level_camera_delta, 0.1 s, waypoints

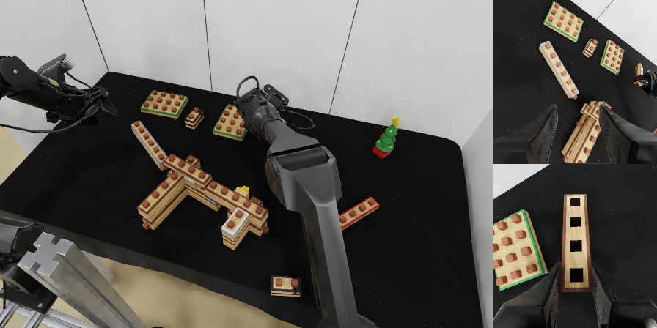R 46 663 658, 15 87 47, 76 20 -62, 31. L -317 502 552, 36 81 47, 90 -43 5, 48. Camera 736, 0 77 63, 100 0 0

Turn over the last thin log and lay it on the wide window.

R495472463490515535469 L566491511471493470500
